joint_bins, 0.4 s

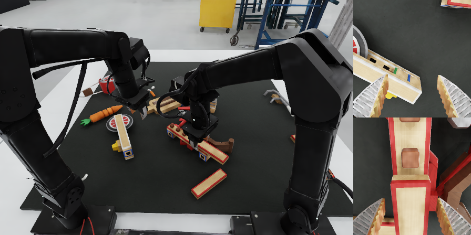R joints 48 106 76 -60 6 -3, 240 -61 85, 6 -9 -99, 75 -65 10, 48. L joints -24 91 76 -65 1 10, 292 155 164, 14 -9 -99, -56 -83 0, 48. Camera -195 -3 566, 75 4 -66, 4 -100 -1

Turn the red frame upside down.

73 42 81 137 86 72 134 90 178 180 121 124 101 134
